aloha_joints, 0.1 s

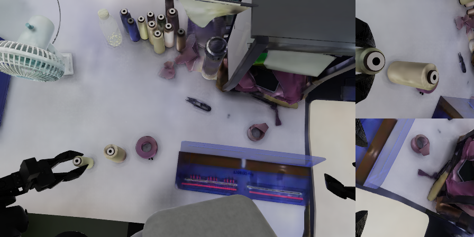R joints 28 -26 -45 -145 31 70 97, 267 -443 191, 50 23 -83, 41 -91 0, 92. L joints 44 23 43 -117 5 7 -78, 235 374 85, 44 -63 -64, -82 -57 0, 36. Camera 182 38 980, 25 2 -97, 8 -100 0
[0.766, 0.404, 0.751, -2.036, 0.084, 0.115, -1.357, 0.39, 0.482, -0.446, -0.792, -2.536, 0.543, 1.215, 1.691, 1.00]

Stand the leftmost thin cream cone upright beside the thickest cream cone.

[0.763, 0.404, 0.743, -2.033, 0.079, 0.114, -1.352, 0.76, 0.482, -0.446, -0.792, -2.536, 0.543, 1.215, 1.691, 1.00]
